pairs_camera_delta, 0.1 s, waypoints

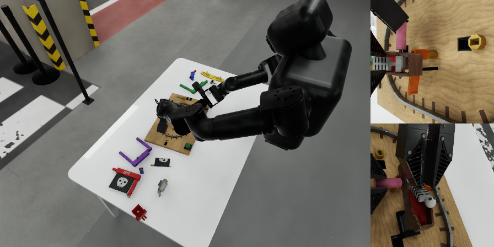R -18 -43 1348, -77 47 43, 32 -30 90, 11. L -58 -80 1348, 21 -5 98, -94 -28 19, 15. Camera 1082, 0 -63 -78

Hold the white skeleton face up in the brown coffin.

R: position x=+2 y=+0 z=-1 rotation rx=+0.5 ry=+0.4 rz=-0.2 grip=-11 | L: position x=+2 y=+0 z=+0 rotation rx=-0.1 ry=+0.4 rz=+0.6 grip=-15
